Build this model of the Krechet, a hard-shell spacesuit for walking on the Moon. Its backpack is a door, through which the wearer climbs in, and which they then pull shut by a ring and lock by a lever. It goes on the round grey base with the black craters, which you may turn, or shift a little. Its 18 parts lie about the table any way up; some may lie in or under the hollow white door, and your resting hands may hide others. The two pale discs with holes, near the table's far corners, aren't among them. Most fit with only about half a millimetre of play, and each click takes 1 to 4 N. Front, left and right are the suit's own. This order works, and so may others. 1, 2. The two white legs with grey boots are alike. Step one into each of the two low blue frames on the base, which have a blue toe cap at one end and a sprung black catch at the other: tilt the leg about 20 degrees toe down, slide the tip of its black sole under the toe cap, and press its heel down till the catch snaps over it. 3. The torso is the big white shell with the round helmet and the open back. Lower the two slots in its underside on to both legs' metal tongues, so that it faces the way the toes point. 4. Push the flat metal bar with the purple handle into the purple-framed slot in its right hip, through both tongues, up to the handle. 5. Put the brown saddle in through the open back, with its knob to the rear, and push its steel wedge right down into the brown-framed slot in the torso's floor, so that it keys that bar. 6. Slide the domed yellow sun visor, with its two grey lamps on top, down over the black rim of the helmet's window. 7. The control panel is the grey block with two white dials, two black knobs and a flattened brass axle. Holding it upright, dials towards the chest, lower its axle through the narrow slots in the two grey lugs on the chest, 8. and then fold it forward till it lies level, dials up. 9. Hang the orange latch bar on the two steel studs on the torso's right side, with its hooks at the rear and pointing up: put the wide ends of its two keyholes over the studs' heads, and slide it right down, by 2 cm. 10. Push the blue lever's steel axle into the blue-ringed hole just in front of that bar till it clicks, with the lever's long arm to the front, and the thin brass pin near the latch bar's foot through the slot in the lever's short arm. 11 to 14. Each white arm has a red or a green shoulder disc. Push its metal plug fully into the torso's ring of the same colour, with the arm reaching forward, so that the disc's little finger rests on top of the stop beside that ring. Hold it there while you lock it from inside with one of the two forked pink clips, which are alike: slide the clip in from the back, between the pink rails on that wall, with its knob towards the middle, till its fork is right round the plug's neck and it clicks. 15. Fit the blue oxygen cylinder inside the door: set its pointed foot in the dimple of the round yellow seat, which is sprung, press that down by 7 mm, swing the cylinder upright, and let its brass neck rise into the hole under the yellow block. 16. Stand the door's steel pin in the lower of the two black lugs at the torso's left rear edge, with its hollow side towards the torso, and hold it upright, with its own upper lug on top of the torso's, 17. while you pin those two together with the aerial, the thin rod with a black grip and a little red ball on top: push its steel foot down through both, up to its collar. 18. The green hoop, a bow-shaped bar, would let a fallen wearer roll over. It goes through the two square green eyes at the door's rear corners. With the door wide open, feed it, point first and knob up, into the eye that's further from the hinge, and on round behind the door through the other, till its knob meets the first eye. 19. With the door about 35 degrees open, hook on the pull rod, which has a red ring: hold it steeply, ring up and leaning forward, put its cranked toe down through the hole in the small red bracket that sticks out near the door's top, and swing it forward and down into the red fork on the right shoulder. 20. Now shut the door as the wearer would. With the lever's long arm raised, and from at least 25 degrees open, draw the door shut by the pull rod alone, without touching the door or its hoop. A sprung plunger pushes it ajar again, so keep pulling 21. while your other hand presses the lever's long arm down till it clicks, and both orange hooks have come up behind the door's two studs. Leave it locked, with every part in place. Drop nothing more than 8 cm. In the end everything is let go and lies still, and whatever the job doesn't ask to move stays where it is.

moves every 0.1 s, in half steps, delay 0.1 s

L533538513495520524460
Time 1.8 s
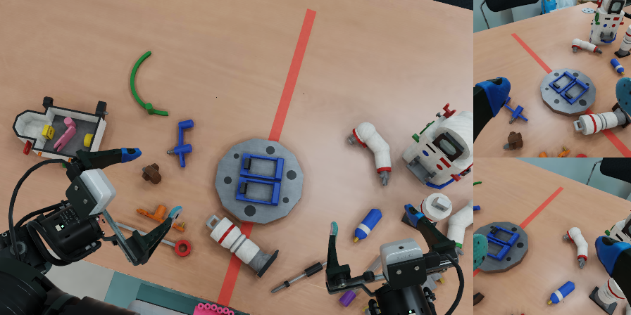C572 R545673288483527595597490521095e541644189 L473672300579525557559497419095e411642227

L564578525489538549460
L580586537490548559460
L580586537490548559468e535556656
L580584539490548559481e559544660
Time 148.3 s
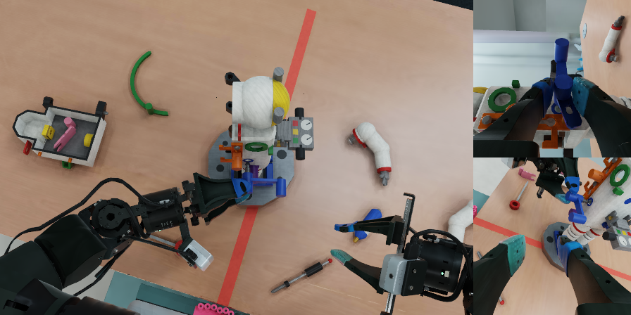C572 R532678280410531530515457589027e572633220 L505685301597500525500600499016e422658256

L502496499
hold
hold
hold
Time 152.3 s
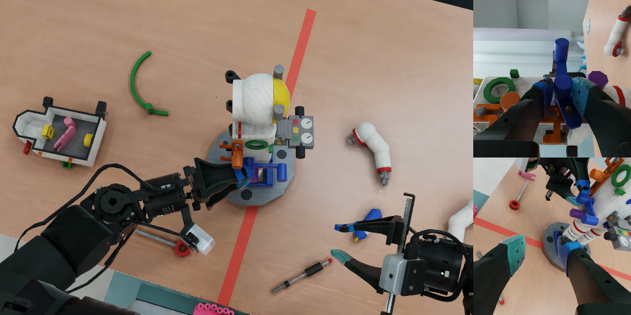C572 R532678280410531530515457589027e572633220 L505685307597499525501600500016e426660256

L482500474500500500512
L471498436
L449512448483490505496
L436520481465476508500
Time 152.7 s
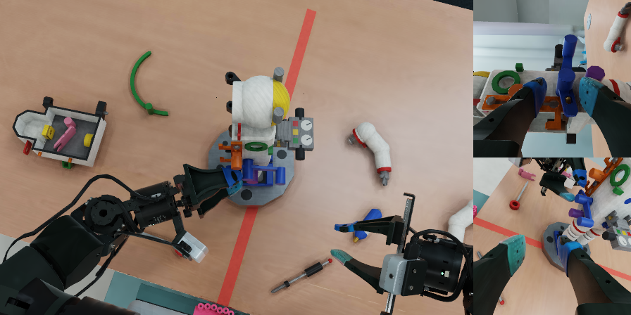C572 R532678280410531530515457589027e572633220 L500685304595500531501600497028e422658252

L422524510451460510500
L413528523441452513500e468470447
L412530526439450514500e474472453
L411526530441448511500
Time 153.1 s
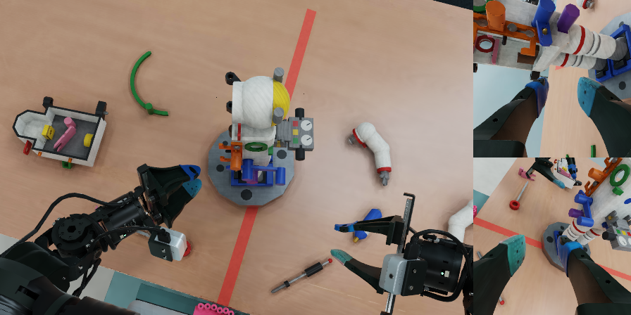C572 R532678280410531530515457589027e572633220 L480692310575528559502590456025e415652242

L413524532441450511500
L416524533441450511500
L416520535441448513500
L418520539443448512500
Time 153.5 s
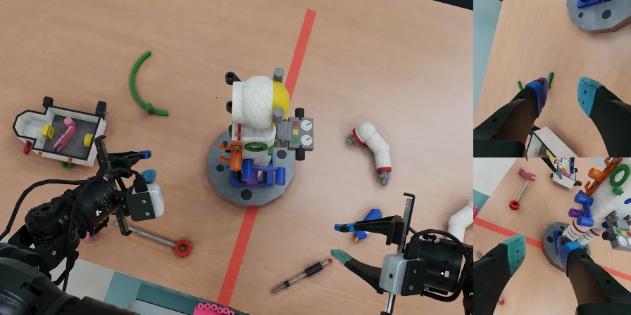C572 R532678280410531530515457589027e572633220 L460700316544565562519561423025e415652241

L421516544446446509500
L418518549445444510500e527528571
L417522549443444511500e520518598
L411520553443448512500
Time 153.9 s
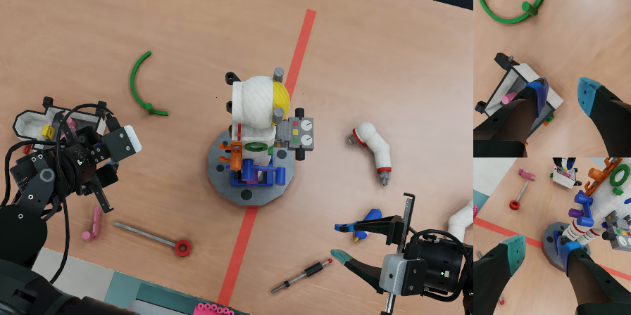C572 R532678280410531530515457589027e572633220 L444705323518588544546532417025e420656249

L413522553443446512500
L411524553443442512500
L433518542457454509500e516454620
L455516530466466506500e511444601
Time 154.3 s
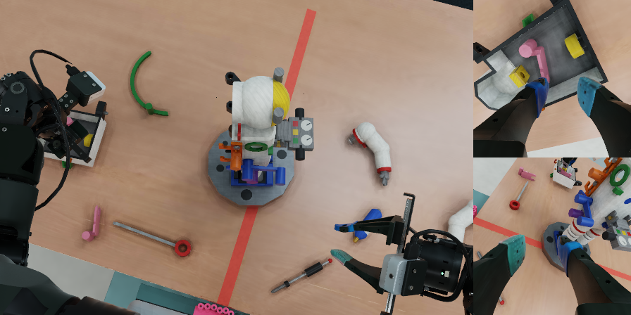C572 R532678280410531530515457589027e572633220 L427710331499600508573506432025e426655272

L466506518483482507500
L486500510497494503500
L497500505
L497500505
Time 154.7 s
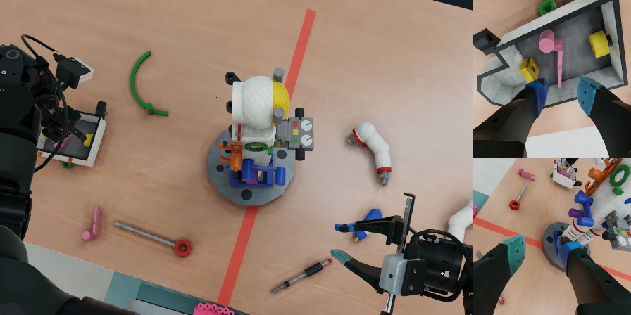C572 R532678280410531530515457589027e572633220 L422711333497600495580500440025e427649283

L498500507
L497500505
L497500503
hold
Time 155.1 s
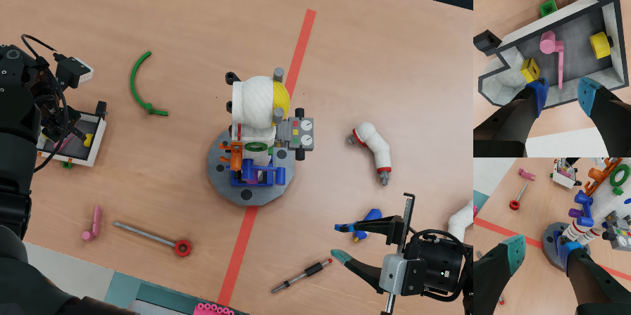C572 R532678280410531530515457589027e572633220 L422711334497600496580500440025e427649283

hold
hold
hold
L502520499500498500500
L502538499498496501500
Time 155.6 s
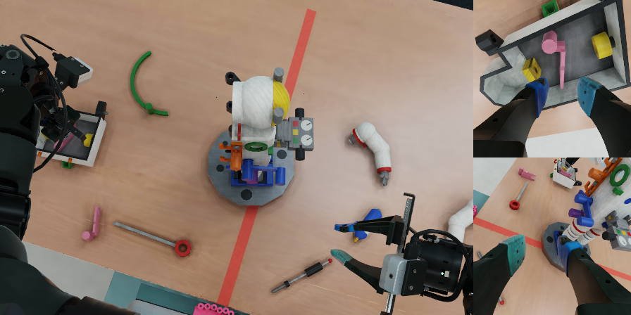C572 R532678280410531530515457589027e572633220 L422712334496600498580502440025e428649284

L502544493
L509540495
L508528498
L507520496
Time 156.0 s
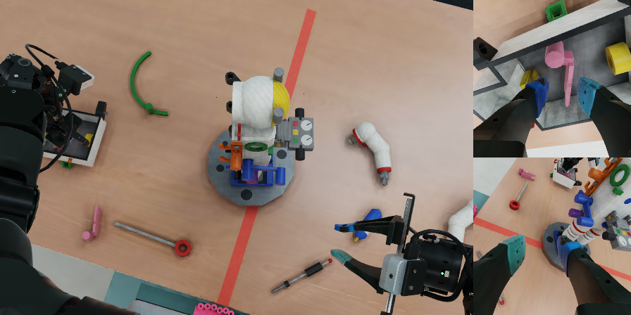C572 R532678280410531530515457589027e572633220 L421719334495600496581502442025e430648286

L508508500499502498476
L508504500499502498476
L508502500499500498488
L508502500
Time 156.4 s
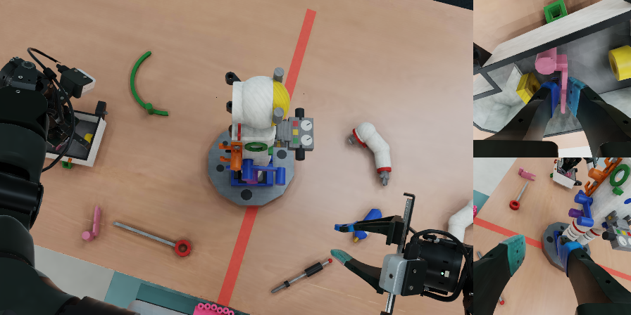C572 R532678280410531530515457589027e572633220 L421721333495600496581501442003e431647287

L508500500
L508500500
L506502500
L506502500
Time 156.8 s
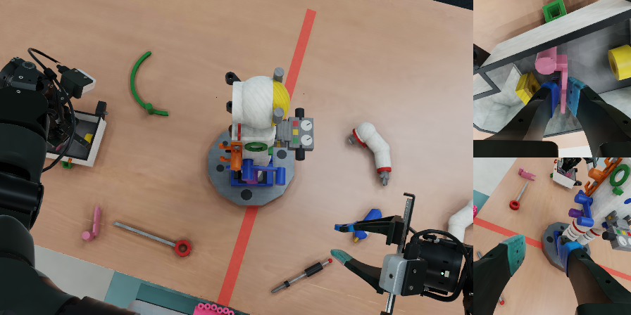C572 R532678280410531530515457589027e572633220 L421721333495600496581501442003e431647287

L504500501
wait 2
L502470499
L501438498
L485428492506512505498
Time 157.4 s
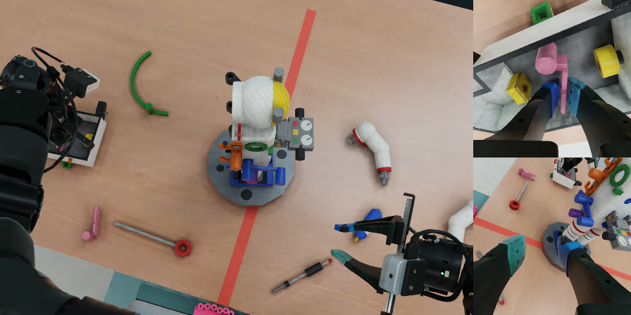C572 R532678280410531530515457589027e572633220 L424716332498600494581498441003e428648284

L472436477507522508498
L461458445505548517498e415490429
L449472425506568527498e394466416
L437494412500580535498
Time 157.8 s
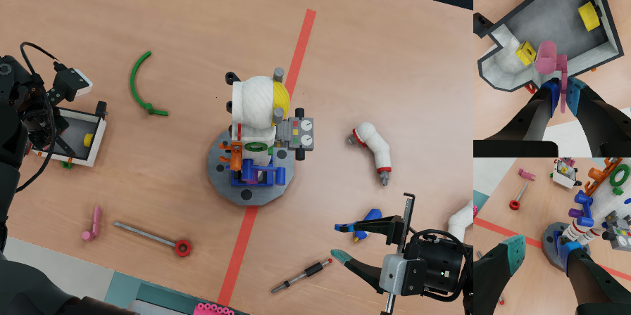C572 R532678280410531530515457589027e572633220 L419706326490600500566506425003e418648274

L451508417495584533498
L451516427491582526498
L452518437485582521498e444406495
L447516449482584516498
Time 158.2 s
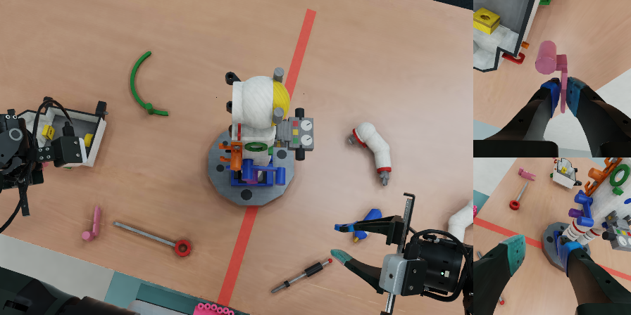C572 R532678280410531530515457589027e572633220 L410708312474596509513513402003e403637263

L452516458480584510498
L456516469480580504498
L458516479480580497498
L460512497484578494498
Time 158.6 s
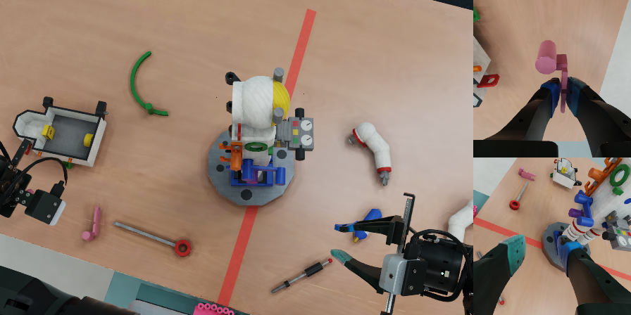C572 R532678280410531530515457589027e572633220 L404713305479597513453502411003e398625265

L462510505485576490498
L471518523487576485498
L471524536489576484498
L486534544495550489498
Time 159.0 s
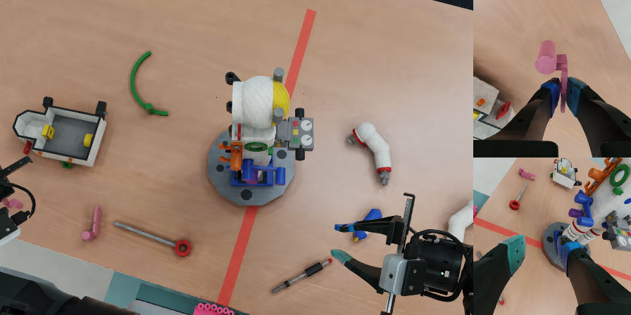C572 R532678280410531530515457589027e572633220 L399716308496599511412502452003e399624267

L495538545499524496498
L500522529501510498498
L495506512
L490498501
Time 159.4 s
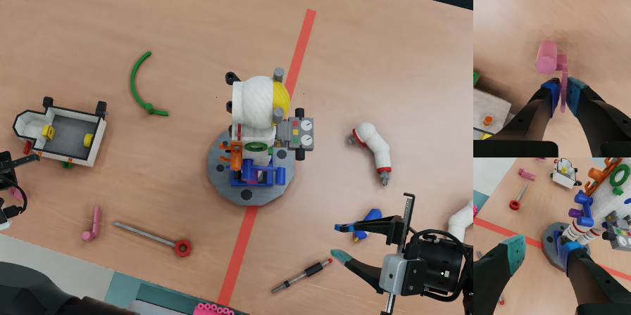C572 R532678280410531530515457589027e572633220 L399723314503600509405506469003e404634271

L492496502
L494496502
L494496502
L496498501
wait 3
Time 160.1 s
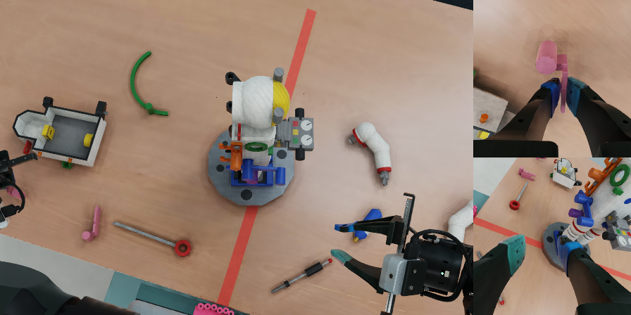C572 R532678280410531530515457589027e572633220 L398722314503600509405505469003e404634271

hold
L498506499
L498512499499498502498
L499512498
L508514500
L504516499
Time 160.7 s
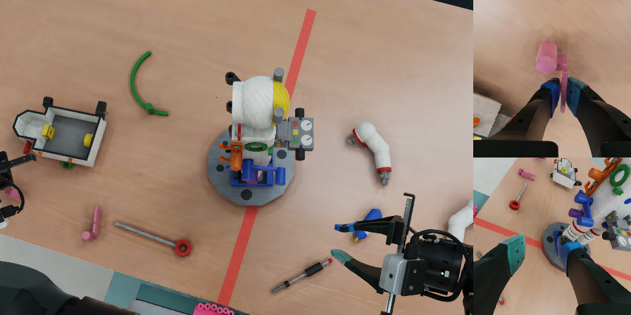C572 R532678280410531530515457589027e572633220 L397724314501600509405504468003e405635272

L504514499e508502514
L506508500e503496512
hold
hold
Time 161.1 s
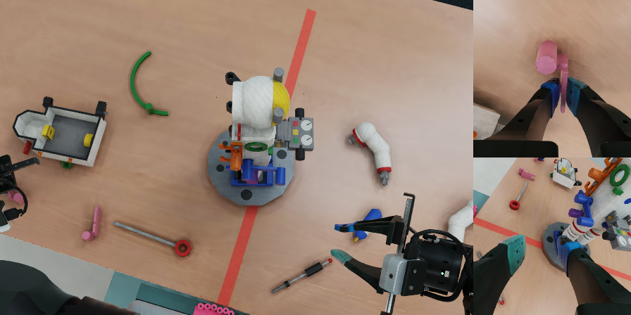C572 R532678280410531530515457589027e572633220 L398726313501600508405504468003e406635273

hold
hold
L500500500500500500514
L500502500500500500514
R524528531486532494519 L499470498500500500511
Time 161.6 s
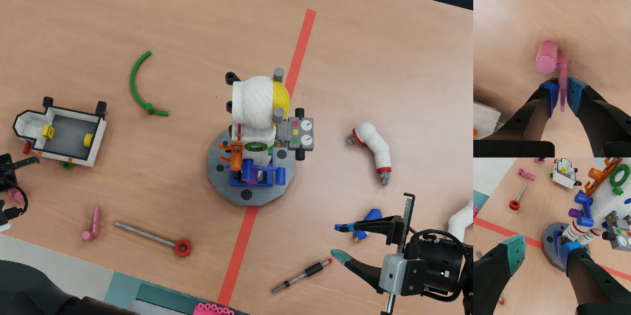C572 R532678280410531530515457589027e572633219 L398726314501600508405504468010e405634273

R547556559472562489519 L499438496
R557570567467574487511 L529434500499504488500
R558570569467576487500e489520497 L565452502497506476500
R556568569468576489500e485526506 L611464509495510460500
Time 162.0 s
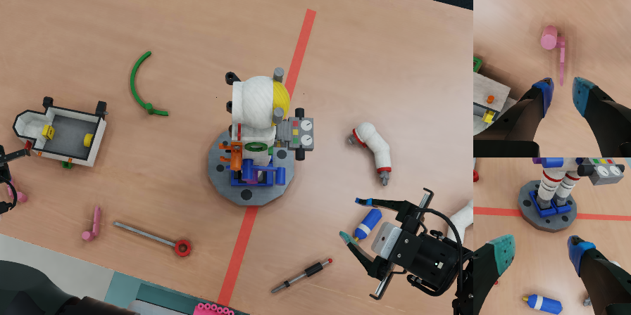C572 R542689292433546558550471581045e569637218 L400716314505600508405507469016e401627272

R551570566467574487500 L634462515494512450500
R548564571469574488500 L640460523494512445500
R554558576471576488500 L644464522494512445500
R558558577471576488500 L646464522494512445500
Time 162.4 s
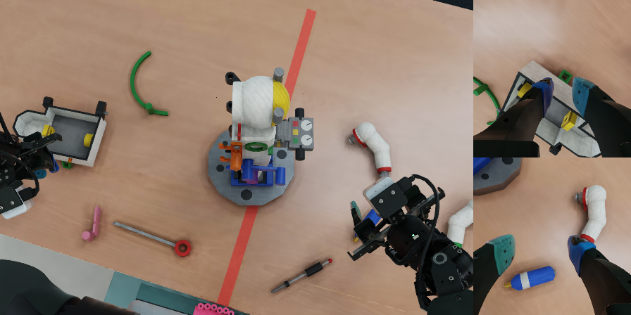C572 R553705304474567569585481550046e564645222 L425709316538592501411537474016e402628273

R560560576471578488500 L642462521495512447500
R545546562478560490500 L640462522495510447500
R532530547484542494500 L640462522495510447500
R523516520491522496500 L637462520495510447500
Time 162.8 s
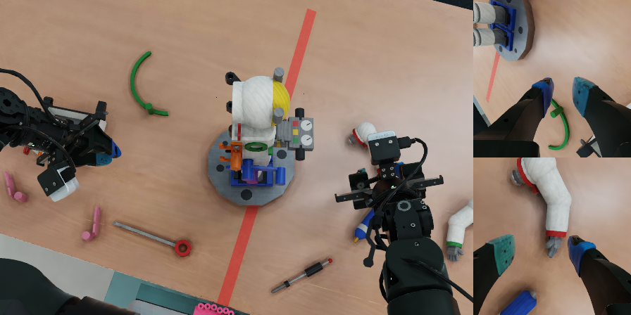C572 R562717317511580559597480510046e554654236 L453701319569572493429566478016e409636278

R512504507497508497500 L637460520494512445500
R505498503 L607470517496508457500
L577478515498504471500
L533490507498502486500
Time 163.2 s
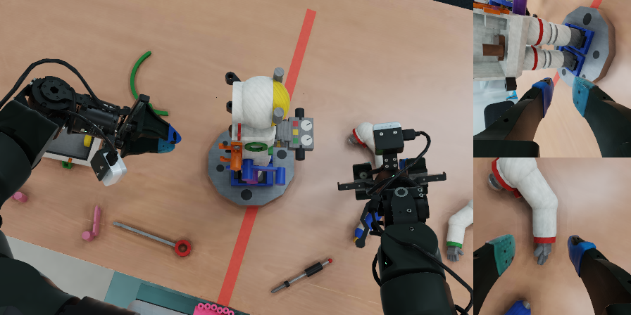C572 R565718319516581556598479504046e552654241 L477695322588546486452585480016e421644284

L512494505
hold
hold
hold
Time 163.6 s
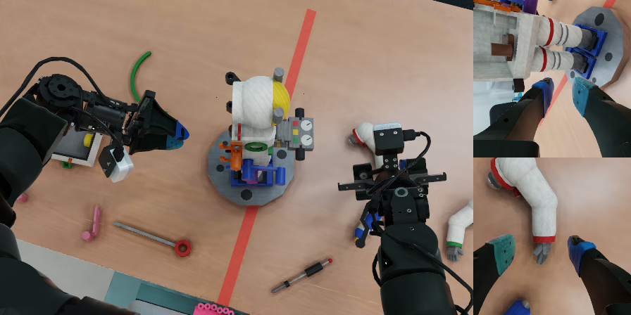C572 R565718319516581556598478504046e552654241 L480694323589542485455587479016e424645285

hold
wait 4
R501516512
R501532525
R502536527
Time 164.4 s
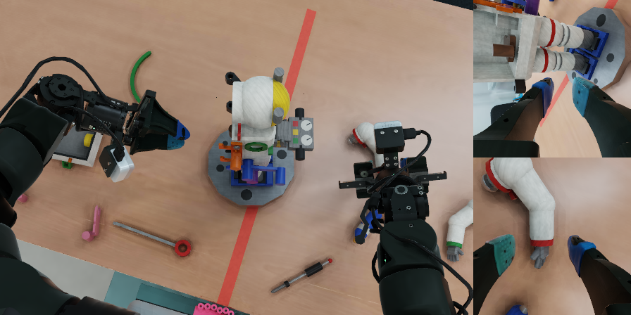C572 R566719321516581556598478503046e551654244 L480694323590542485456587479016e424645285

R506534521
R510524514
R508518506
R504508501499498498460
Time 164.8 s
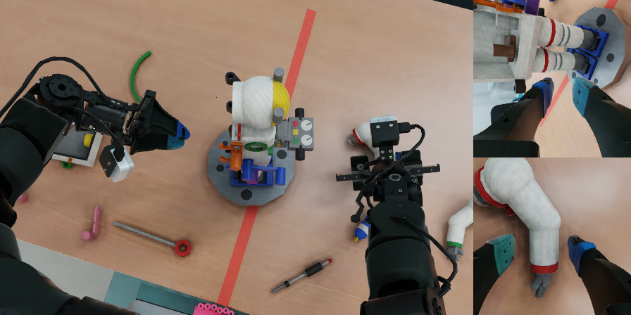C572 R566725325516581556598479503046e546652253 L480694323590542485456587479016e424645285

R502504499499498498460
R500502500500498500467
R500500500500500500474
R500500500500500500474
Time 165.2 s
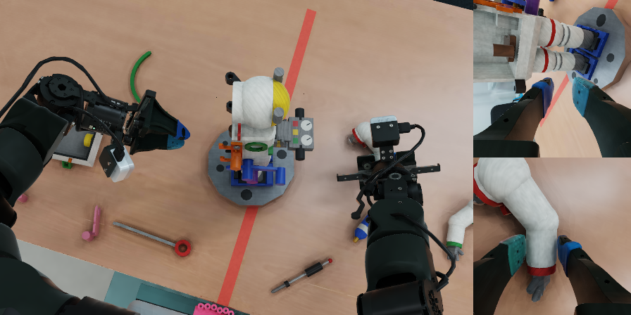C572 R567726325516581556598478504026e545652255 L480694323590542485456587479016e424645285

R499500498500500500474
hold
hold
hold
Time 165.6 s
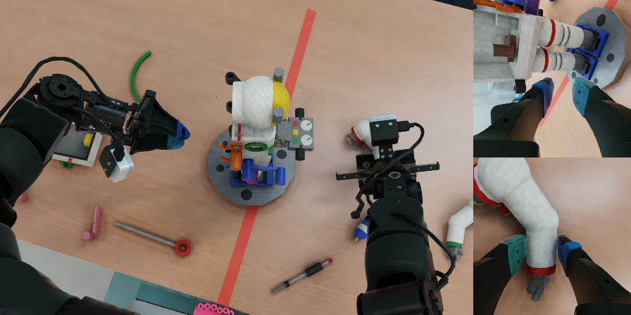C572 R566725326516581557598478504026e546652255 L480694323590542485456587479016e424645285

hold
R498472499502498499490 L507490458513514500534
R497444497502496499490 L511478416526528503534
R464440483524468495490 L538484374532542503521
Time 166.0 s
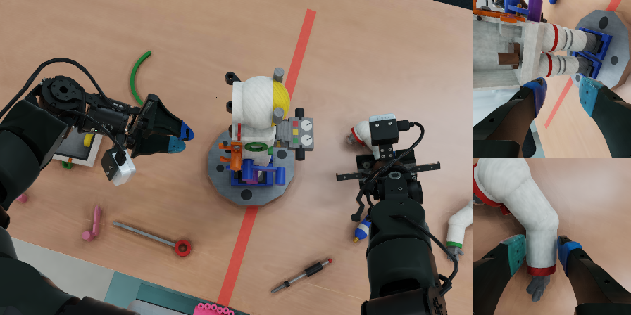C572 R566723325516582556597477505026e548653250 L481692320589543483455588487036e422644284

R432450468543442491490 L567492359534546503505
R414472440543430490490 L596494357535550500500
R411476439543430490490 L599496369535548500500
R413470444545430489490 L576496424523532500500
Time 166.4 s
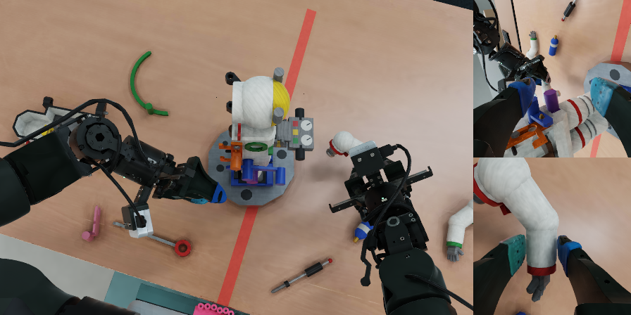C572 R554713318495562578588465533026e556653233 L495691295580552470453585525049e416643279

R416470441543432490490 L549492467510518497500
R420470442542432488490 L516500504504504501500
R420472440542432488490 L503502503
R423472443545434489490 L498504499
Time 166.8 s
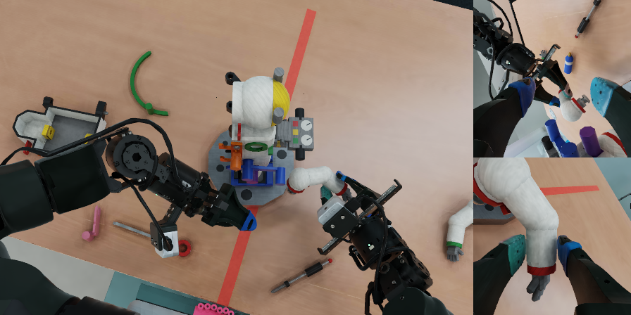C572 R536705308457536583561443556026e559651226 L504690288577554465458583536049e420646281

R427474442544434487490 L498504499e497488511
R425476445544434487490 L498504499e497488511
R425468451547434488490 L494504502
R441476463535448492490 L497502503
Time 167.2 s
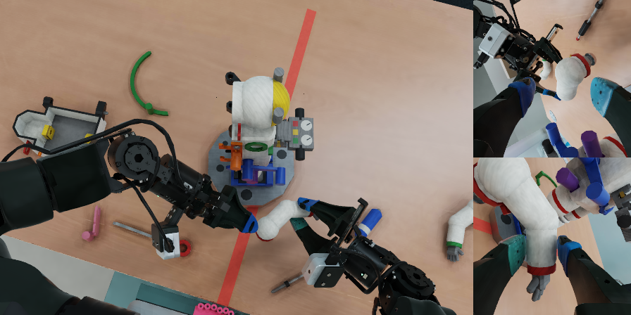C572 R520700295423518562526421555026e559650227 L504690288577553464459584536049e420645282

R457482475524464495490
R480490489512482497490
R491494498504494499490
hold
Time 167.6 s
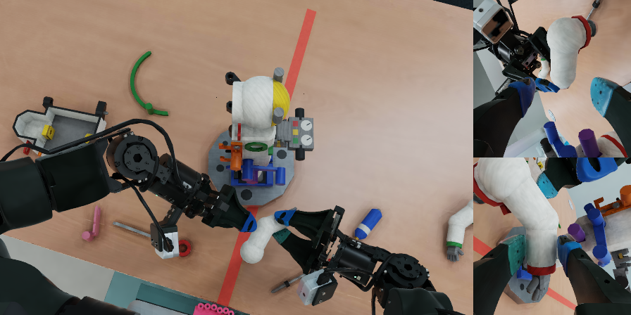C572 R513697290412513546512413548026e559651230 L504691288576554465458583536049e420645282

hold
hold
hold
L513512494
L527526486498502499500
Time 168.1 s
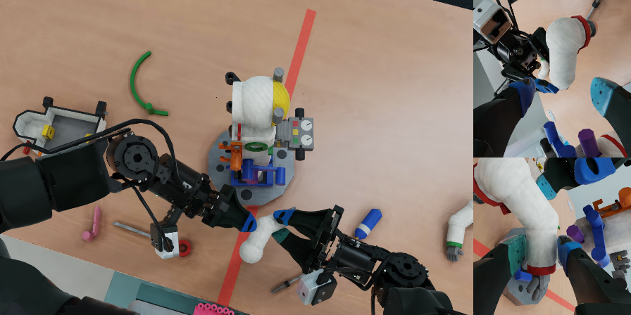C572 R513697290412513546512413548026e559651230 L504691288576554465458583536049e420645282

L536528479
L535526477
L525518484
L517512487
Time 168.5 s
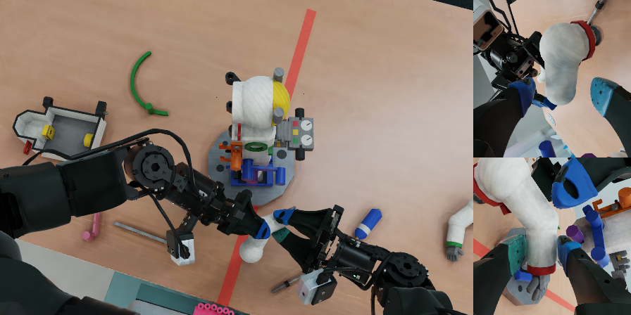C572 R513697290412513546512413548026e559651230 L510696285577553464459584536049e425648282

L508506493499500502460
L505504494499500502460
L503500495500502500465
L503502495500502500473
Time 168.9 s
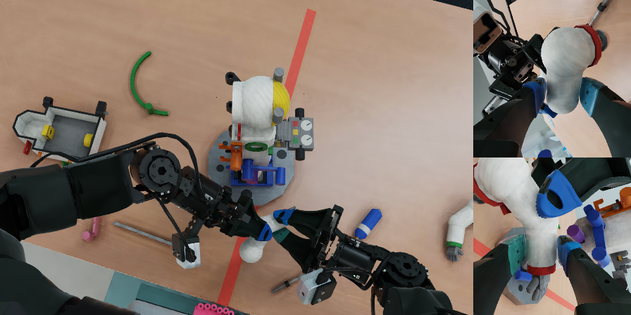C572 R513697290412513546512413548026e559651230 L511696285576553464458584535029e426649282

L503502495500502500473
L503502495500502500473
L501502496
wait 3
R500500500500500500514
R500500500500500500514
R511498472500500500512
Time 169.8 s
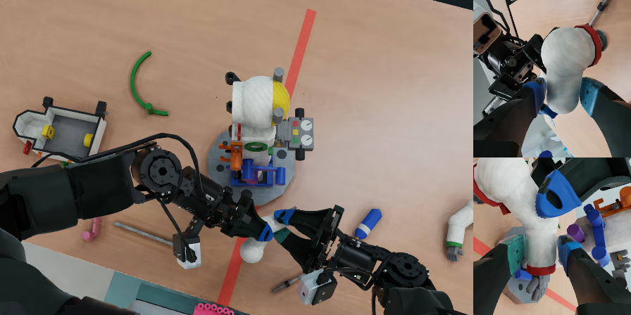C572 R513697290412513546511413547032e560650230 L511697285576554464458583536029e426649282

R523496443 L501496504
R533486436504496499507 L501498504
R535476450510494499507 L501498504
R515430475537482499500
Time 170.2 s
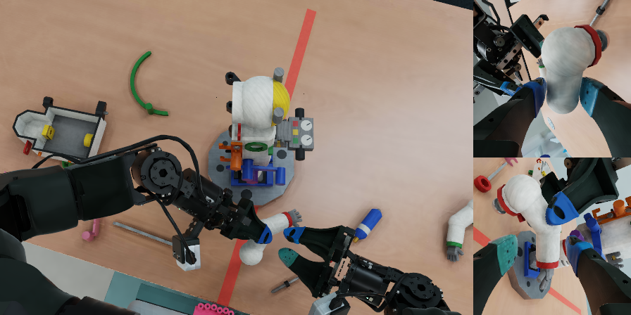C572 R517695281411512543511412546043e563647225 L511697284576554463458583536028e426649282

R497394488560470499500
R475376501569462501500 L478452502480494495490
R467372514573462500500 L456406505458490491490
R464376527571462500500 L431386520445486476490
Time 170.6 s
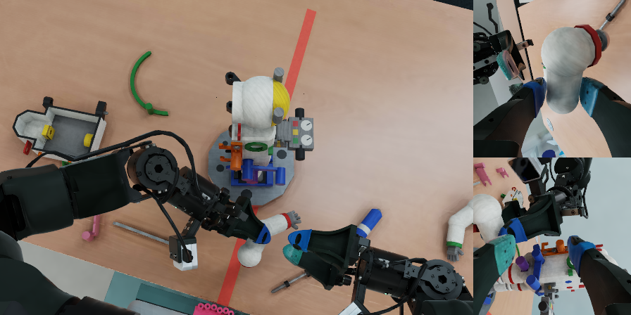C572 R514671279402495522506400504045e567642226 L507688284579545458460589520028e422647281

R466382535569464501500e492512550 L422384525437482464490
R480422539546478501500e486516546 L422390533446482451490
R493460533523490501500 L428392540458482443490
R501492518506498498500 L470412511477496450490
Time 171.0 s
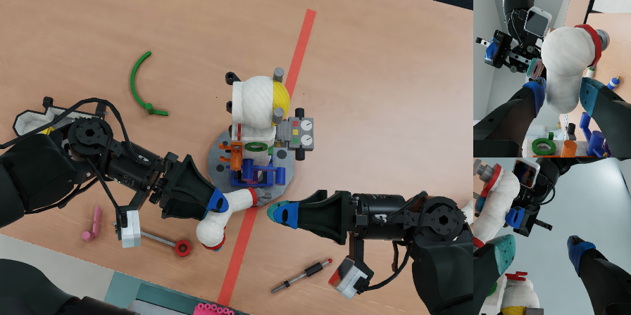C572 R510655285400491501508404473045e566643233 L495666288590503456488598483028e413642278

R501500510 L504436478493510460490
R501500504 L529454458500518473490
L535472456504518486490
L521486473505512494490
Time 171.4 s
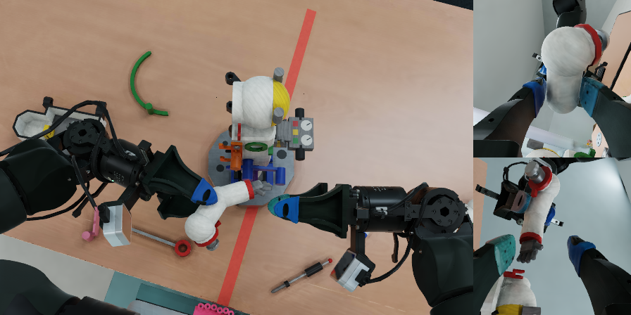C572 R510655286400491500508404472045e566643234 L495654285585479452510597476028e414644276

R501502504 L508492491501504498490
hold
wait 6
R480498502
R460498505498498501500
